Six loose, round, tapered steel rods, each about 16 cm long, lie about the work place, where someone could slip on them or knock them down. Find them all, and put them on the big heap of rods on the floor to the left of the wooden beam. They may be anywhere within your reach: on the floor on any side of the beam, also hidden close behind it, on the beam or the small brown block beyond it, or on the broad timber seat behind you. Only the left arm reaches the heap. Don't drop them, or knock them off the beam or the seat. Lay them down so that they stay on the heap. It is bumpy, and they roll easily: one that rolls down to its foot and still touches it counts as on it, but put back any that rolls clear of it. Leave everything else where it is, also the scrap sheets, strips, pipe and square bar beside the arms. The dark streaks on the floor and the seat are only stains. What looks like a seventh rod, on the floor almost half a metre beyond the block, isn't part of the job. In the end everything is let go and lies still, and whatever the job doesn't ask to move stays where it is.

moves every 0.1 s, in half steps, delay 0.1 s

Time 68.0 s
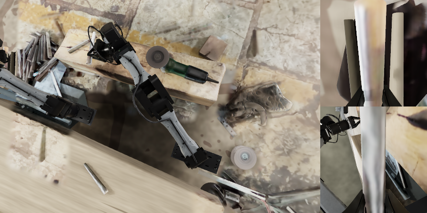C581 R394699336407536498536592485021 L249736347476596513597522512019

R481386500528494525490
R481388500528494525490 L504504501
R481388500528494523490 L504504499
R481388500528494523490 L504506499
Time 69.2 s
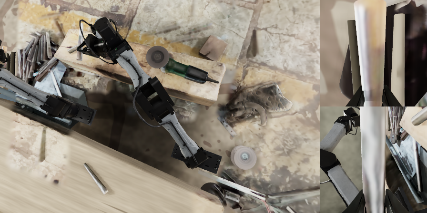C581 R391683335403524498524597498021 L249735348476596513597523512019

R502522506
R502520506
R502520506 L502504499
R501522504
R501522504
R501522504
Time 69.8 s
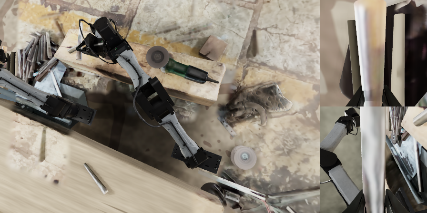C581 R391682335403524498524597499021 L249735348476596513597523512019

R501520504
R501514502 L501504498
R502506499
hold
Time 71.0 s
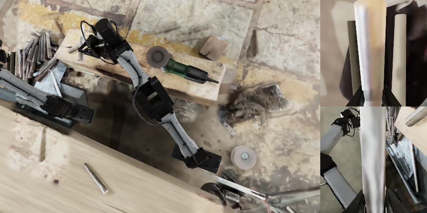C581 R391686335403526499526597497021 L248736348475596514596524512019

R500496500 L505572496
R500496500 L508574493498502494490
R499496498 L511566495498500492490
R500496500 L508556498498500494490
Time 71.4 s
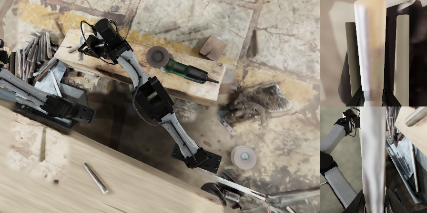C581 R391686335403526499526597497021 L248739348474595515596525511019

R500496500 L508550498498500494514
R500496500 L508546498498500494510
R500496500 L508546498498500494509
L513548494498500492500
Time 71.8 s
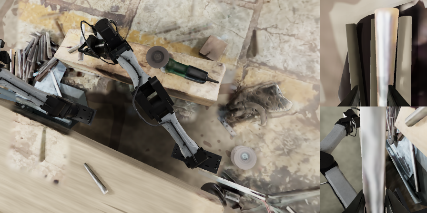C581 R391686335403526499526597497021 L247740349472595515596526511029

R500496500 L515548493495500491500
R500496500 L516544491495500491500
L515532493498500492500
L507510496
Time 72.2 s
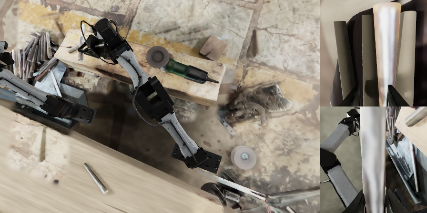C581 R391686335403526499526597497021 L248745348474596514596524511029

L519462494
L531414491500500494500
L550394491500502492516
L556374493501502491516
L573366499506500492509
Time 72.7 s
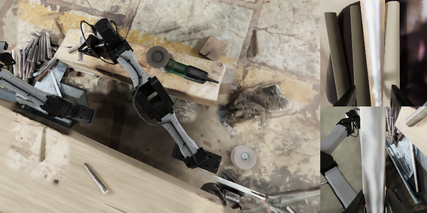C581 R391685335403526499526597497021 L252740346478597513597521510040

L594374501507500488500
L618390497505500482500
L625398499507500481500
L618410495507500481500
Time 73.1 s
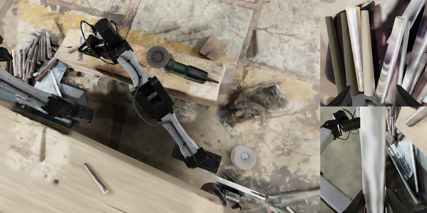C581 R391685335403526499526597497021 L265724346483597515598516509044

L607420495505498482500
L594428494505498484500
L595434490504498484500
L599436489504498484500
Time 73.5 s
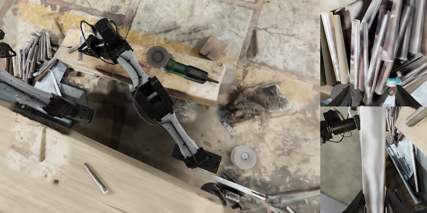C581 R391685335403526499526597497021 L279714347490598517599508508044

L597434489504498486500
L598434491504498486500
L600436491504498484500
L600440491504498484500
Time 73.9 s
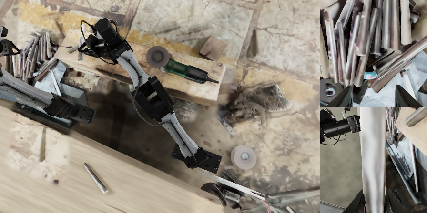C581 R391685335403526499526597497021 L291707347496598519600503507044

L601442488504498484500
L604444485503498482500
L602444484503498482500
L600446484503498482500
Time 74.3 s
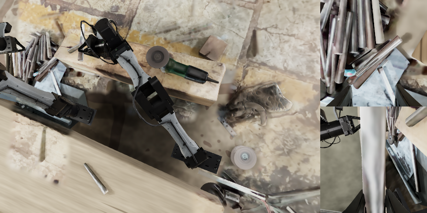C581 R391685335403526499526597497021 L304701347502598521600497506044

L602448484503496482500
L604448483503496482500
L605448482503496482500
L605448481501496483500
